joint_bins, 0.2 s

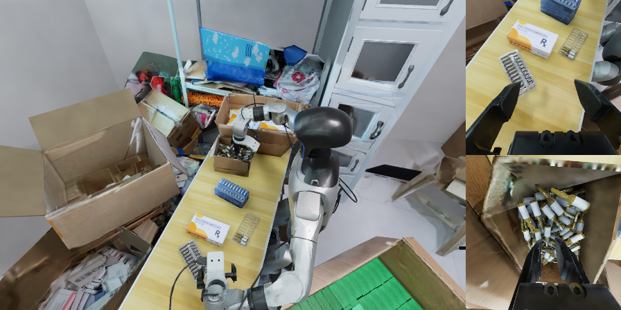R joints -76 -59 74 32 -38 -64 53, 305 -232 104, 8 -13 -99, 13 98 -12, 18. L joints 1 78 -2 27 -36 -15 -83, 214 285 115, 24 -68 -69, -94 -35 2, 82. Camera 92 515 920, 21 -65 -74, -95 -31 0

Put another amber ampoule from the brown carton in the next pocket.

132 132 128 130 121 131 122 60 128 128 128 128 128 128 128 255
